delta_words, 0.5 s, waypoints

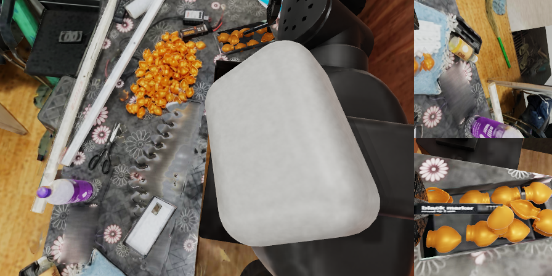R 257 814 685, -9 92 -38, -10 38 92, 13. L -270 648 -364, -70 57 43, 52 -1 85, 92. Camera 900, 0 97 23, 100 0 0

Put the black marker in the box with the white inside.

R left 1 up 27 near 3 tipaway 9 ccw 4 tipleft 9 close 13
